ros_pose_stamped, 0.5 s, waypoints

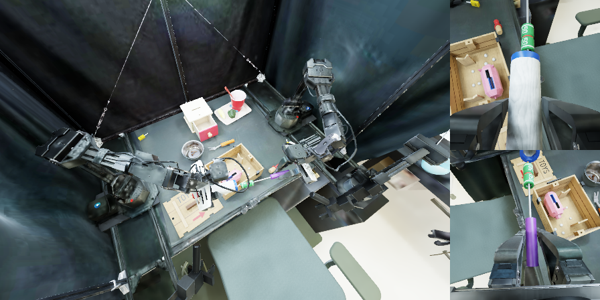R -314 -78 253, 17 67 -72, 97 -25 -1, 17. L -252 140 260, -15 -56 -82, -97 26 1, 39. Camera -434 216 837, 45 -26 -85, -50 -87 0
right_pose: {position: {x: -0.3141, y: -0.0781, z: 0.2529}, orientation: {x: -0.735, y: -0.565, z: -0.293, w: 0.233}}
right_gripper: {position: 0.0171}
left_pose: {position: {x: -0.2518, y: 0.1399, z: 0.2602}, orientation: {x: 0.582, y: -0.754, z: 0.183, w: 0.243}}
left_gripper: {position: 0.0394}

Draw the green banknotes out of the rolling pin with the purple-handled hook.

right_pose: {position: {x: -0.3143, y: -0.0816, z: 0.2528}, orientation: {x: -0.735, y: -0.565, z: -0.293, w: 0.233}}
right_gripper: {position: 0.0006}
left_pose: {position: {x: -0.2513, y: 0.1398, z: 0.2599}, orientation: {x: 0.581, y: -0.755, z: 0.184, w: 0.242}}
left_gripper: {position: 0.0000}
